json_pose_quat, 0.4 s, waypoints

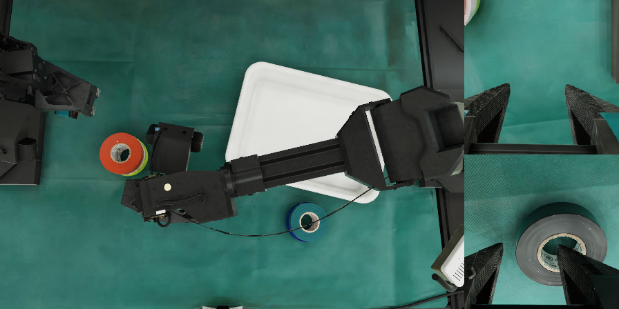R -123 86 19, -1 0 -100, -17 -99 0, 41. L 40 270 97, 0 0 -100, 19 98 0, 42. Camera -137 3 676, 16 -3 -99, 1 -100 3
{"right": {"position": [-0.123, 0.086, 0.019], "rotation": [0.000, 0.996, -0.084, -0.003], "gripper": 0.041}, "left": {"position": [0.040, 0.270, 0.097], "rotation": [0.002, 0.096, 0.995, 0.000], "gripper": 0.042}}

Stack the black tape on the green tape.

{"right": {"position": [-0.122, 0.087, 0.024], "rotation": [-0.003, 0.996, -0.084, -0.004], "gripper": 0.010}, "left": {"rotation": [0.001, 0.096, 0.995, 0.001], "gripper": 0.043}}
